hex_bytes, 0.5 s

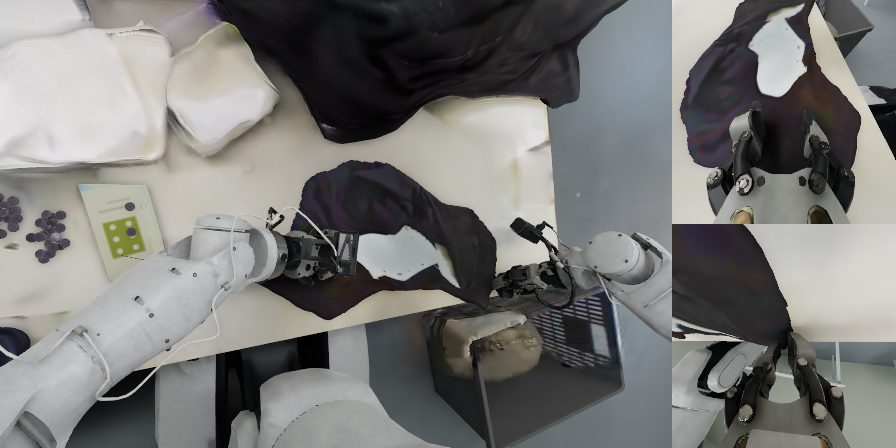R 624 698 -146, -30 91 -30, 93 21 -30, 9. L 236 680 -66, 87 49 -8, -9 0 -100, 49. Camera 717, 33 94 -1, 94 -33 0

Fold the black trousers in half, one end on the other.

75B74F6818228537B4FFF7FC7FE802800800800953
